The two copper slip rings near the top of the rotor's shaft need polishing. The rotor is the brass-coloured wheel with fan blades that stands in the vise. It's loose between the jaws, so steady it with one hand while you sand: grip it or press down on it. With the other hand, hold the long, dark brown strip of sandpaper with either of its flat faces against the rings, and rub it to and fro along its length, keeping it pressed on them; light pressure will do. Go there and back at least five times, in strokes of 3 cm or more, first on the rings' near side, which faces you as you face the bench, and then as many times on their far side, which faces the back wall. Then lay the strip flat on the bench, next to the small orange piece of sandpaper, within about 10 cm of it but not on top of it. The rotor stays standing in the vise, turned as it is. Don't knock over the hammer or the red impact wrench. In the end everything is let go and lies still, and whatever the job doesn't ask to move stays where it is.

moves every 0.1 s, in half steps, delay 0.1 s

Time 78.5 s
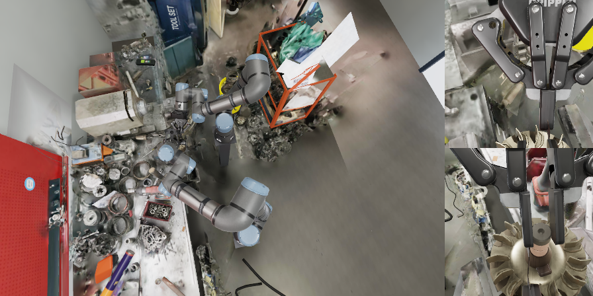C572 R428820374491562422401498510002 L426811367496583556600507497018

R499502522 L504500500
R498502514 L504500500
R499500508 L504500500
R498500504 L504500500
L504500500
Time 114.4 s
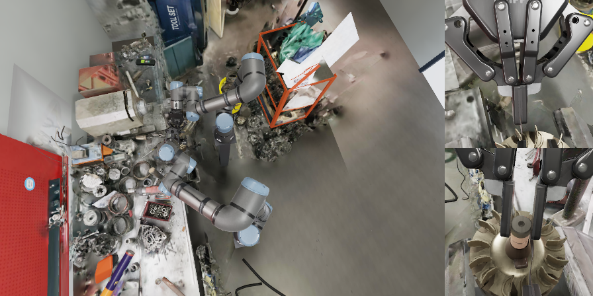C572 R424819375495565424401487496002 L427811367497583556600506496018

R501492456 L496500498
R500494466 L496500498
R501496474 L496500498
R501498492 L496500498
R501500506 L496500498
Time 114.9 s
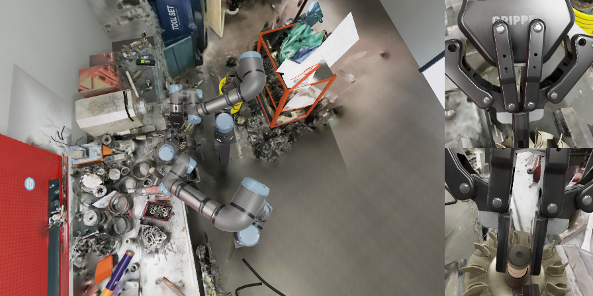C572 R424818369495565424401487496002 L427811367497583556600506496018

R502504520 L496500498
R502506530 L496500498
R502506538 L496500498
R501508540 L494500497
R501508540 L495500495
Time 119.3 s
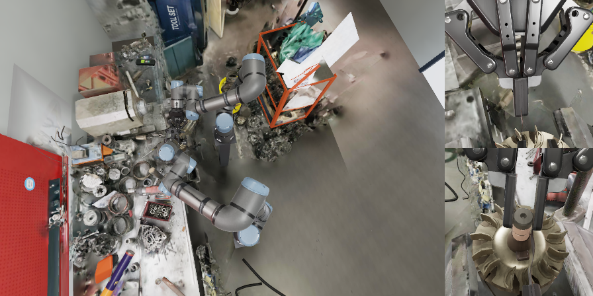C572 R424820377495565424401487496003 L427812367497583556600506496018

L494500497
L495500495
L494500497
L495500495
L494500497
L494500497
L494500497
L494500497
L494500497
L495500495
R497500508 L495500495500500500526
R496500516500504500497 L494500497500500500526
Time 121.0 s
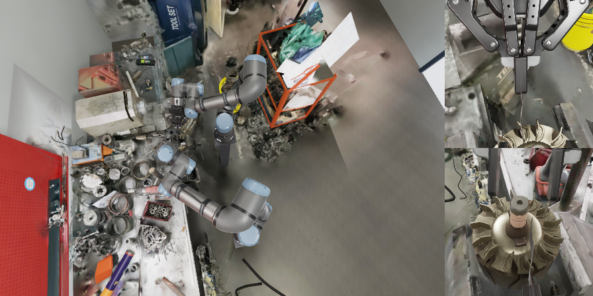C572 R424819382493565424401488499002 L426808365497583556600506496044

R520372522498512500497 L534362359
R539348478502508504497 L545364334
R553334440503504506497 L555372317
R560368384506502515497 L559382307502496500500
R565406340508500519497 L559388302502490500500
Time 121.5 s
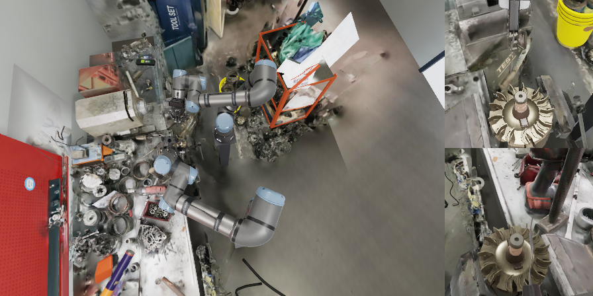C572 R427801383489565425401488504002 L431789344497583556600506496044

R563444308509500525497 L556402293502480498500
R563470290509500529497 L553412287500470498500
R558486279506500531497 L545428282500454496500
R553492273504500533497 L540440277500444496500
R545502266504502533497 L532456272501430494500
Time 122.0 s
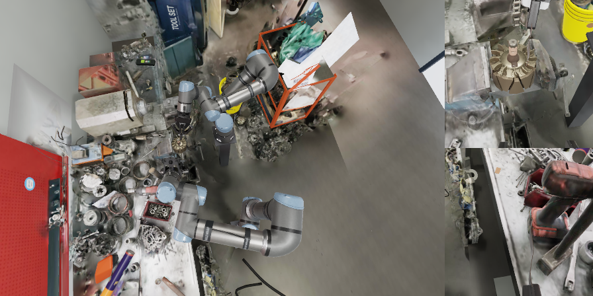C572 R436793356482569430403476501002 L438774312491583555600505508044

R540510257504500535497 L527470270501418494500
R531522248506500537497 L523480267499410492500
R526532241506500539497 L519488265499402492500
R518546244508500539497 L517492264499400492500
R511558254510500537497 L516494262499398490500
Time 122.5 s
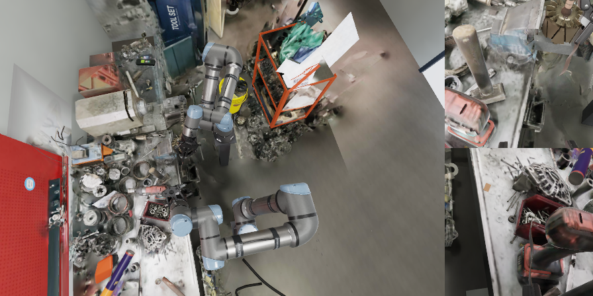C572 R440796322470568433409459500002 L441769277472584547587502549044

R499570264512500538497 L516496262501396490500
R491578269512498536497 L516496262501396490500
R484584275512498536497 L516496262501396492500
R480588276512498536497 L518496262499396492500
R475594280512498536497 L518496262499396492500
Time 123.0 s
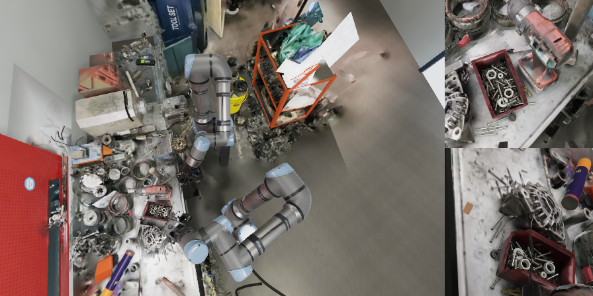C572 R439806286457565437418443497002 L443768241456585527550499587044

R471600283512500534497 L518496260499396492500
R465616295511500529497 L516494276499404492500
R460630304511500525497 L516494292499410492500
R453648329508500519497 L514496328501426494500
R447660351506500515497 L510494362498440496500
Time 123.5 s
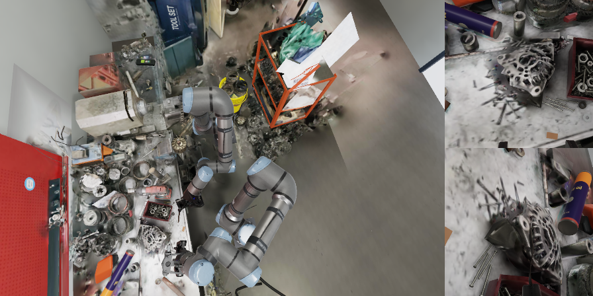C572 R435822254447561441429430492002 L445768206452588502500498600044

R446662377503500510497 L507494406500460498500
R446660397501500506497 L505496442500476498500
R451650418 L504496468500486500500
R457642433 L502496484500494500500
R468628450 L501496492
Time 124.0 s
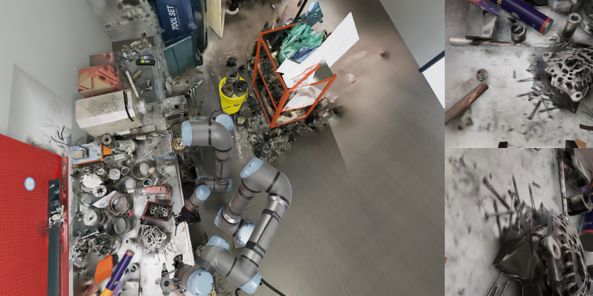C572 R427845236444559442432427491002 L446768192454589493480498598044

R476618463 L500496496
R485600476 L500496498
R490588485 L500496500
R493568491
R496552496
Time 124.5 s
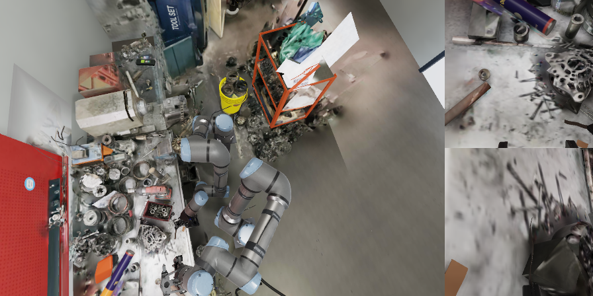C572 R424862230444559442432427491002 L446768192454589492479498598044

R498534498
R498520498
R498512498
R498506498
hold
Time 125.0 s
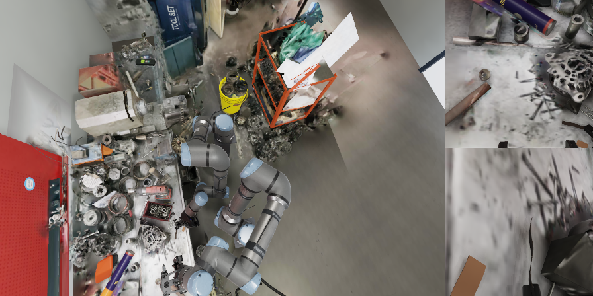C572 R424867230444559442432427491002 L446768192454589492479498598044

hold
hold
hold
R498498500500500500519
R496496500500500500519
R494494499500500500519
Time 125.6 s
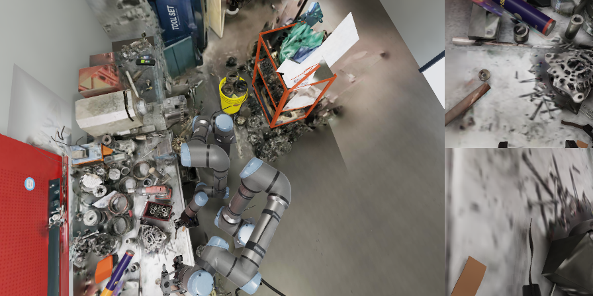C572 R423867230444559442432427491002 L446768192454588492479498598044

R494492499500500500519
R501482506500500500509
R513474514
R533442528
R551414542
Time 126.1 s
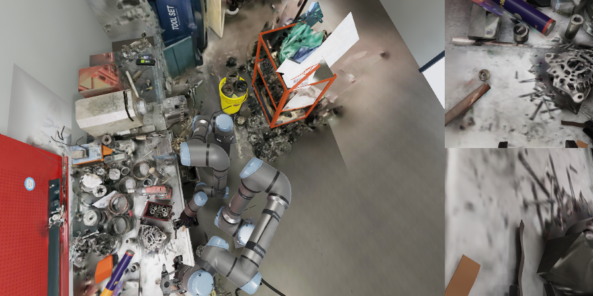C572 R423866230444559442432427491021 L446768192454588492479498598044

R569384548
R581364550
R579362547
R576368543
R560394535
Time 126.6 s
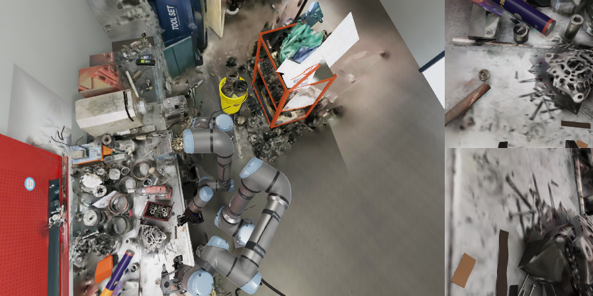C572 R433849237444559442432427491021 L446768192454588492479498598044

R547416528
R532444520
R519464512
R511480507
R505490505
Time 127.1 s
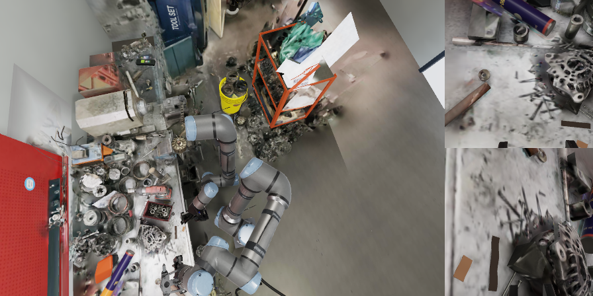C572 R439838240444559442432427491021 L446768192454588492479498598044

R504494502
R502496502
R502496502
hold
hold
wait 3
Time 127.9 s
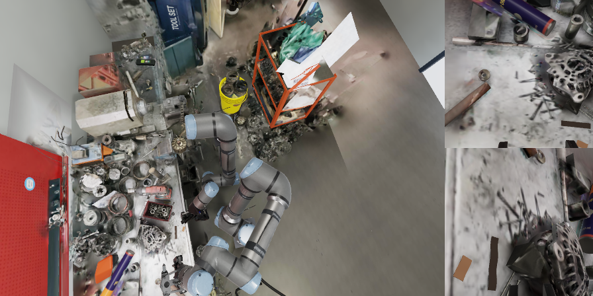C572 R440837241444559442432427491021 L446768192454588492479498598044

hold
hold
hold
hold
hold
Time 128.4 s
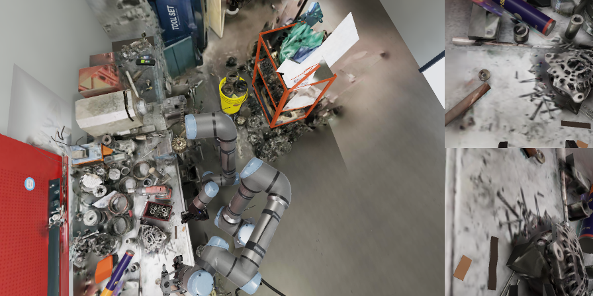C572 R440836241444559442432427491021 L446768192454588492479498598044

hold
hold
hold
hold
hold
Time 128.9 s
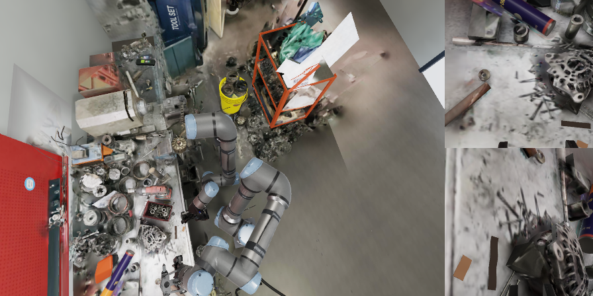C572 R440836241444559442432427491021 L446768192454588492479498598044

hold
hold
hold
hold
hold
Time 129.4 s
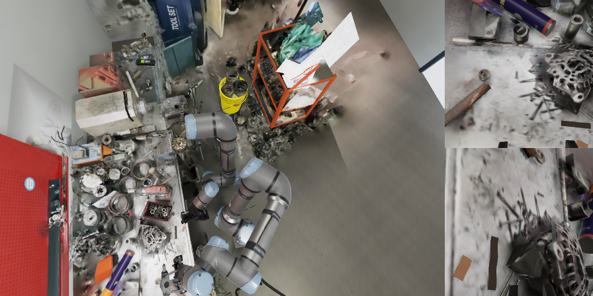C572 R440836241444559442432427491021 L446768192454588492479498598044

done
